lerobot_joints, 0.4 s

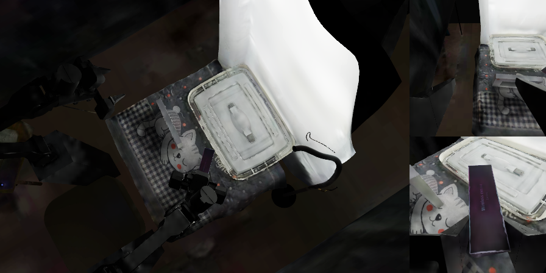R joints 9 104 66 -10 -23 -21, 450 -112 93, 55 48 -68, 64 -77 -3, 32. L joints -1 70 74 -43 0 0, 358 245 277, 77 -1 -64, -1 -100 0, 86. Camera 413 -182 1284, 9 14 -99, 85 -52 0
{"right_j1.pos": 8.9, "right_j2.pos": 104.1, "right_j3.pos": 65.8, "right_j4.pos": -9.5, "right_j5.pos": -23.1, "right_j6.pos": -21.3, "right_grip.pos": 37, "left_j1.pos": -0.5, "left_j2.pos": 70.3, "left_j3.pos": 73.6, "left_j4.pos": -42.7, "left_j5.pos": -0.1, "left_j6.pos": -0.1, "left_grip.pos": 99}

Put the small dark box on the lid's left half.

{"right_j1.pos": 8.8, "right_j2.pos": 103.3, "right_j3.pos": 68.1, "right_j4.pos": -12.4, "right_j5.pos": -23.3, "right_j6.pos": -21.4, "right_grip.pos": 0, "left_j1.pos": -0.5, "left_j2.pos": 70.3, "left_j3.pos": 73.6, "left_j4.pos": -42.7, "left_j5.pos": -0.1, "left_j6.pos": -0.1, "left_grip.pos": 99}
